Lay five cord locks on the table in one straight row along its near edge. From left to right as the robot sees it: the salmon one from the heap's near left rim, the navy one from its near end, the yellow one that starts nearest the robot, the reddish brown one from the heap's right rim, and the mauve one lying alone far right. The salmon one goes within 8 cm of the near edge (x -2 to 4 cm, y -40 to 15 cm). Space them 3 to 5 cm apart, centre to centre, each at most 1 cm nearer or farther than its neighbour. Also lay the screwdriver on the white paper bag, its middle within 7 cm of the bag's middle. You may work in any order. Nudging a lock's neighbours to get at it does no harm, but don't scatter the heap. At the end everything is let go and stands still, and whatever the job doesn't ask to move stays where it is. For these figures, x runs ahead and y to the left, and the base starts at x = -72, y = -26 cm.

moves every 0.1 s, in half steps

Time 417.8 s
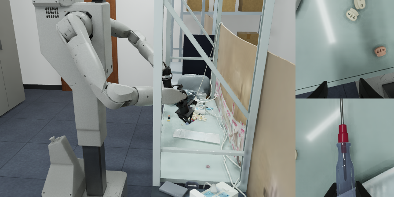C521 R561691636532591526565499424019e454623563 L538681707519598493465500406033e471586793 E500542

R484508461502540504490e476502478
R496494458502540502490
R503492445500540498490
R497498448500540500490
R480514460502538504490e464522506
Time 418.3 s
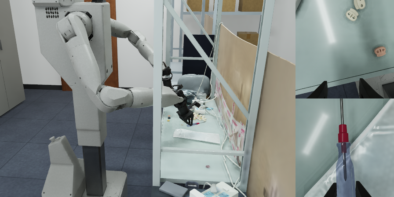C521 R562689623540590514534499406019e448627561 L538681707519598493465500406033e471586793 E500542

R479516466502538504490
R489504465502538502490
R495500470502534500490e484508506
R491506489502524502490e499492490
R497506492500510500490
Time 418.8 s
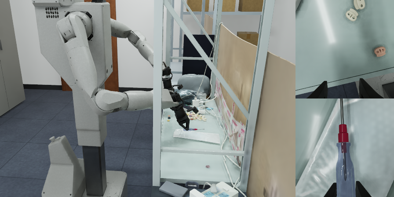C521 R557693619540592505509502400019e442631563 L538681707519598493465500406033e471586793 E500542

R508504483500506498490
R507508485
R501512494500504500490e514480481
R502512496e518476478
R505506489
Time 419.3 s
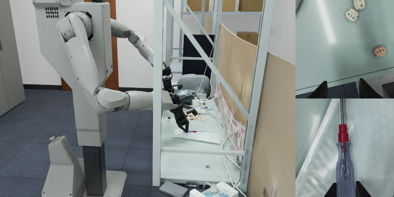C521 R557697618540592504506502400019e444628561 L538681707519598493465500406033e471586793 E500542

R514498483498504496490
R507498489
Re507488491
Re507488491
R504494498
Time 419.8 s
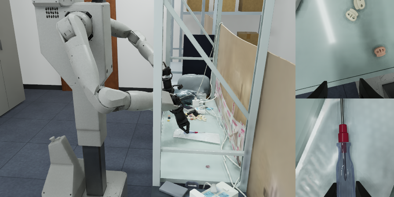C521 R558697617541591503505501400019e445627560 L538681707519598493465500406033e471586793 E500542

R505492493
R503496494
R502498496
hold
hold
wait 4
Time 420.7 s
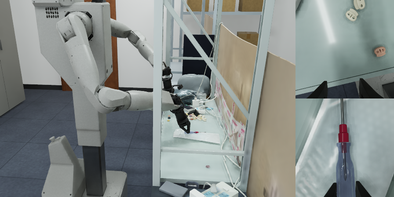C521 R559697616541591503504501400019e446627559 L538681707519598493465500406033e472586792 E500542

R500496500500502500515 L520508482500506500500
R500494500500500500515 L543516464500512500500
R498478500500500500512 L557522450502516500500
R498462500e510476475 L559518444500518500500
R498452498e511470467 L557518446500516500500
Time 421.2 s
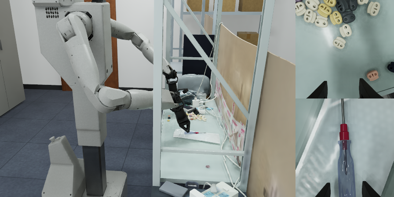C521 R558694617540591502504501400032e445625557 L548685698517598491455499411033e479589783 E500542

R495450472499502492500 L558520452502516500500
R485452451499506486500 L558520452502516500500
R472464442499508488500 L555518450502516500500
R460484438499508490500 L556518450502514500500
R458492440499508488500e448474441 L558518450502516500500
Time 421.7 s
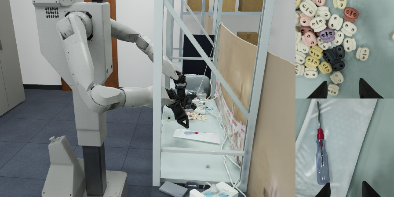C521 R555683606550586500499500400032e439620546 L561691687515598489444500417033e489592769 E500542

R458490440499506488500e448474443 L556518452500516502500
R460488438499506488500 L550514457502512500500
R468484443499508488500 L543508466502508500500
R467492453499506490500 L532506473502508500500
R472494464499504492500 L524506480500508500500
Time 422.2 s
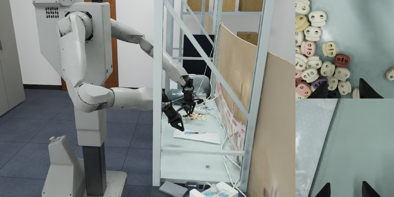C521 R547681592559581495493499400032e428615535 L570695678513598488436499423033e496593755 E500542

R482496480 L517502488
R486494483502502498500 L510500499e497510492
R489492485502502496500 L504498502e494512499
R489492487
R489496485500502496500e477500494 L493506507
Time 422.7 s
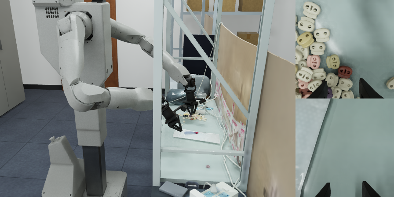C521 R545679589562578495492500400032e424613531 L573694677515598488434500425033e497593753 E500542

R489496485e478502496 L495506507
R487500489 L498500504
R485502493502500498500 L502496502
R489498493 L502496500
R491498495
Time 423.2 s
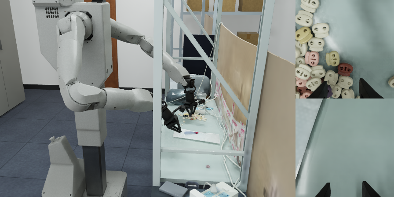C521 R543679585564577494491500400032e421613530 L573695678514598488435500424033e497593753 E500542

R496500498
hold
R498498504
R498498504
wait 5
L503518494500500500468
L507538487500500500468
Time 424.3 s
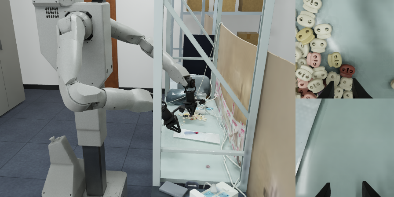C521 R542679585563577494491500400032e420613530 L574696678514598488435500424010e497594752 E500542

L503540488502500500482
L493534485
L495516490
L502504498e494510497
L493502491e492512499
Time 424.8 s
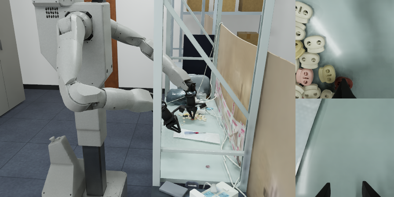C521 R542679585563577494491500400032e420613530 L575701676514598489435501424000e497597747 E500542

L484506483
L482504478
L479502472
L477502466
L477504468
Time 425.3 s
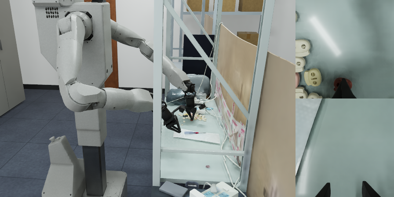C521 R542679585563577494491500400032e420613530 L573701672515598489435501424000e496599746 E500542

L484500479
L489494489
L485470507
L478446522
L488456523
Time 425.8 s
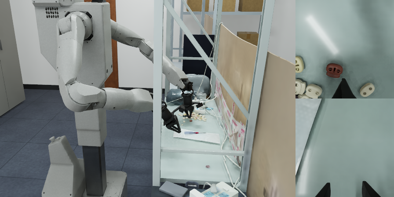C521 R542679585563577494491500400032e420613530 L567697670513598488434499424000e495599750 E500542

L500482522
L505496510
L499496494
L499496494
L500496496
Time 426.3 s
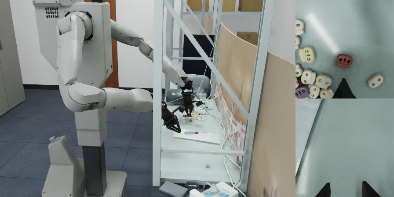C521 R542679585563577494491500400032e420613530 L568696673513599489435500424000e495598752 E500542

L502496498
L502496498
L500496500
hold
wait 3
L504502498500500502530
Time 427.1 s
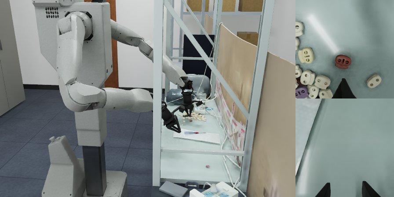C521 R542679585563577494491500400032e420613530 L568696672513598489435500424000e495598752 E500542

L507508493500500502530
L511510493500500500523
L511508489
L509512491e510492481
L510516495e510494481
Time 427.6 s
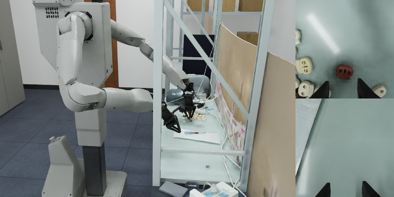C521 R542679585563577494491500400032e420613530 L569700672512599489435500424030e496598748 E500542

L507510493
L507506491
L505510493
L504514498
L502514498
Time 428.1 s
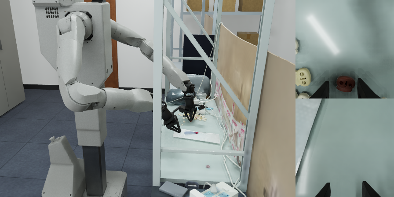C521 R542679585563577494491500400032e420613530 L571702670513599489435500424030e497598745 E500542

L500508498
hold
hold
hold
hold
L500500500500500500480
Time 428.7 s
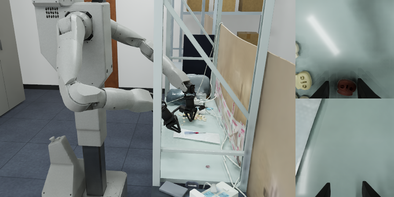C521 R542679585563577494491500400032e420613530 L572702670513598489435500424025e497598745 E500542

L500500500500500500480
L500498500500500500490
L500498500500500500491
L500498500500500500491
L498498500500500502491
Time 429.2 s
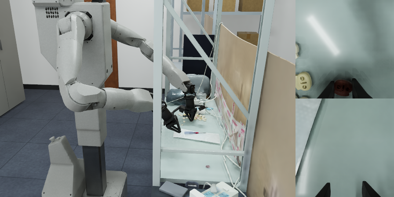C521 R542679585563577494491500400032e420613530 L572702670513598489435500424019e497598745 E500542

L496466498
L492434499500498500490
L467444491500488500490
L449472493500480498490
L425498489500480500490
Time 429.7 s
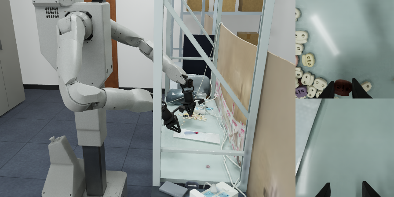C521 R542679585563577494491500400032e420613530 L567692668517598491443502418019e495599751 E500542

L425520491499490506490e484506524
L429520491499488506490e490500519
L447500493500482500490
L450480481498478496490
L450496485498486500490
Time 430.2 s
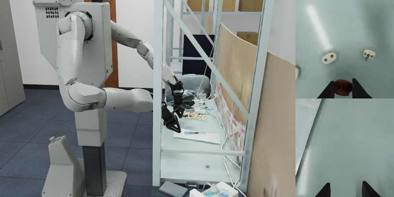C521 R542679585563577494491500400032e420613530 L551695664517598492455500411019e490602755 E500542

L439512490500488502490e491504511
L437512494500484502490e491502511
L445500491500486500490
L463494488498488500490
L471496493500490500490
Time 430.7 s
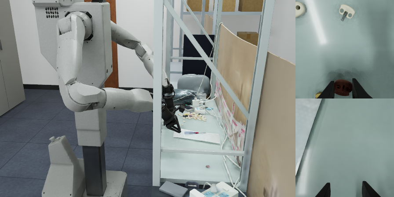C521 R542679585563577494491500400032e420613530 L537698662516599494465500406019e487605757 E500542

L482504498500494500490
L488508497500496500490
L490514499
L492512499
L494510499500496500490
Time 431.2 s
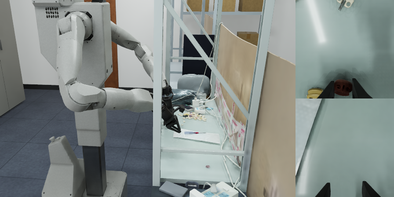C521 R542679585563577494491500400032e420613530 L535701662516599495468500405019e486607757 E500542

L494510497
L492510499
L494506499
hold
hold
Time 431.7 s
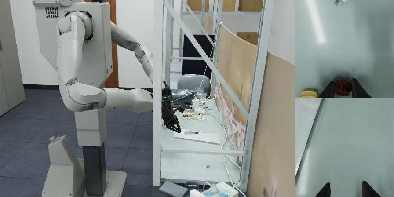C521 R542679585563577494491500400032e421613530 L534702661516599495469500405019e485608756 E500542

hold
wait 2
R518508518500500504508 L500498502500498500516
R536516539501500506508 L500496502500498500516
R552520557501500508505 L500476502500500500513
R555518567503500508500 L502452504
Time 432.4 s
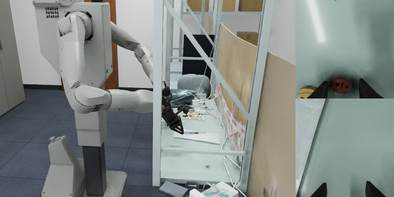C521 R547683589561579493490499401039e425617535 L533703661516599495470501405033e485608756 E500542

R550516561503500506500 L504442504
R550516555501500506500e547536566 L513442531
R549520551501500508500e547534570 L517446555498502496500
R549520551501500508500 L515454571
R546520558501498508500 L516464577
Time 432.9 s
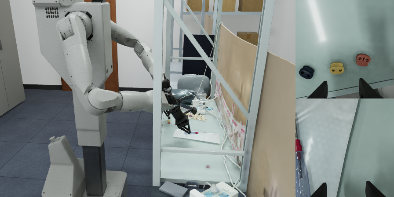C521 R559689603555583495490500401039e438625551 L533692671516599494468500405033e483602767 E500542

R550516557501498508500 L515464575500502496500
R551514553501500508500 L515464571
R545512548 L513464571
R536508541500500504500 L515468571500500496500
R527508531 L514470559
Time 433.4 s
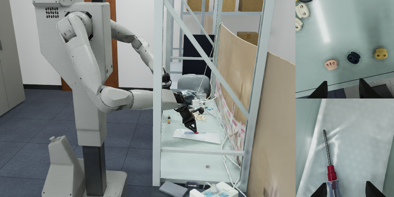C521 R569692613551586495490500401039e448627563 L534687686517598494467500406033e479595779 E500542

R522506522500500504500 L511472547500502498500
R512502515 L509480525
R505498506 L508480517
L506482516e498476516
L506482520498502498500e498474518
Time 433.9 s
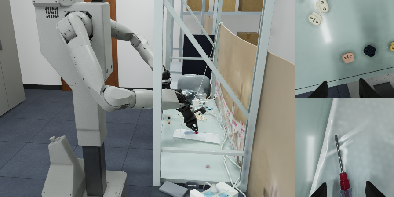C521 R571694617550587495490500401039e451628567 L535684694517598493466499406033e476591785 E500542

L512480523
L510482519
L505484514
L503486512
L505484512
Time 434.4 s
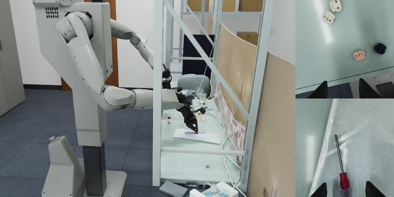C521 R571694617550587495490500401039e451628567 L536683698518598493466500406033e475588788 E500542

L507486509
Re507490493 L504488504
R502496500e507490493 L504490500
R504494498 L504490498
R504494498 L504490498
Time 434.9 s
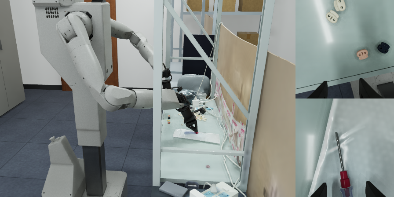C521 R571694617549587495490500400039e452627566 L536682699518598493466500406033e475588789 E500542

L504490498
L502492500
L502494500
L502496500
L502496500
L502496500
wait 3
R498478476
R497460452
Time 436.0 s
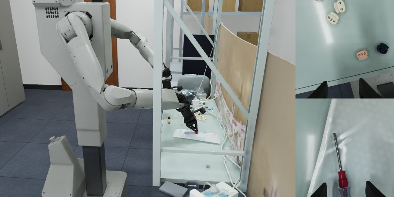C521 R571692616549587496491501400039e452626565 L537681699518598493466500406033e475588789 E500542

R497464426500504500500
R502474413498510500500
R496488420498510502500
R495496424498510502500
R495504424500512502500
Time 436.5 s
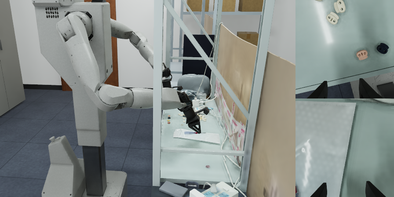C521 R572687597549587492483500401039e449623555 L537681699518598493466500406033e475588789 E500542

R495504424500512500500
R497504424500512500500
R498502420500512500500
R498502422500514500500
R498502422500514500500
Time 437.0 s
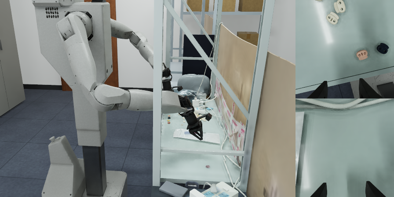C521 R572687580548587487474500404039e446621550 L537681699518598493466500406033e475588789 E500542

R498504422500512502500
R497504424500512502500
R499502424500512500500
R499500424500512500500
R497504424500512500500
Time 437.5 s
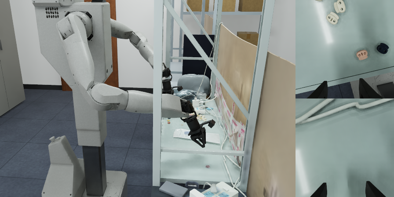C521 R572688560546587482463500407039e444618546 L537681699518598493466500406033e475588789 E500542

R496508422500510500500
R495512428500508500500
R496510438500506502500
R497506452
R498506464
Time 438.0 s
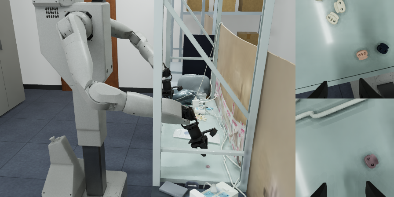C521 R571691545545587480458501409039e443616543 L537681699518598493466500406033e475588789 E500542

R499506472
R498506476
R498504480
R496504484
R497504486
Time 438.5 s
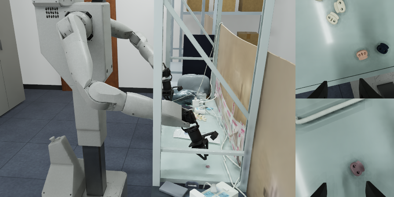C521 R571693540545587480457501410039e443615542 L537681699518598493466500406033e475588789 E500542

R499504486
R499504486
R499502490
R500500496
hold
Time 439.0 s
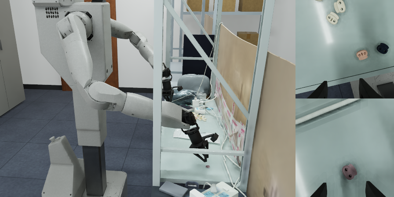C521 R570694538545587480457501410039e443615541 L537681699518598493466500406033e475588789 E500542

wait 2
R500512496498502500500
R501524492
R501524492
R504520502
R508514503
